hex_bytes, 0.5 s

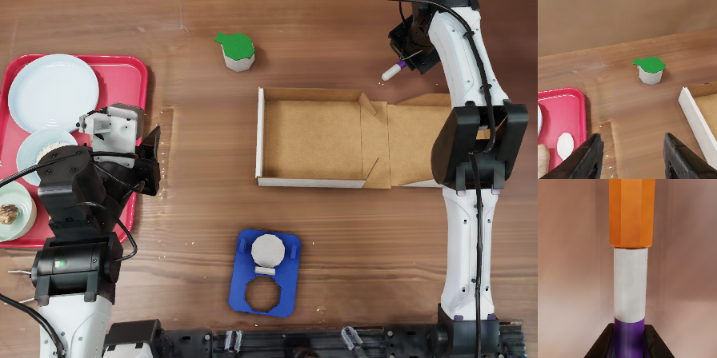R 281 865 519, 7 98 20, 62 12 -78, 15. L -190 646 267, 19 45 87, 98 0 -22, 36. Camera 905, -1 96 29, 100 1 0

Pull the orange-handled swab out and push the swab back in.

8237DA6E484282B806FFF8008008008008008009F9
